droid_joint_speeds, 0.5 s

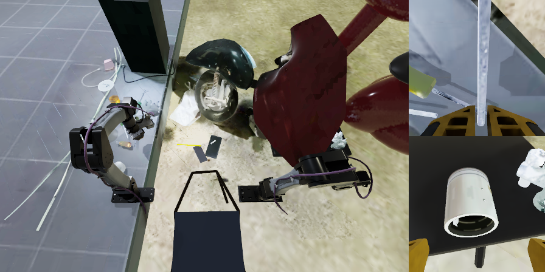R joints -86 98 45 -10 -60 -61, 165 -626 90, 88 -17 -44, -18 -98 3, 78. L joints 0 97 65 -57 -1 53, 297 313 76, 2 1 -100, -80 -60 -2, 5. Camera -136 -27 896, 46 -1 -89, -2 -100 1

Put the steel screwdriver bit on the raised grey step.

[0.00, 0.00, 0.00, 0.00, 0.00, 0.00, 0.16, 0.48, 0.01, 0.10, -0.09, 0.00, 0.18, 1.00]
